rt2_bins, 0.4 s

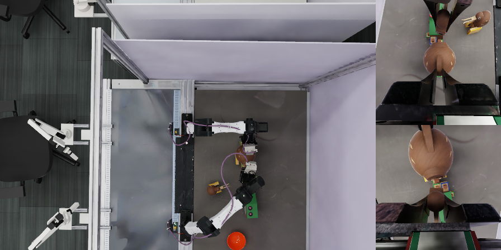R 356 55 145, 12 59 -80, 99 -12 6, 29. L 354 196 169, 7 -82 -56, -100 -9 -1, 13. Camera 56 289 2009, -3 2 -100, 100 1 -3

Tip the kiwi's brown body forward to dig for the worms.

0 130 131 126 128 128 128 255 128 128 128 128 128 128 255
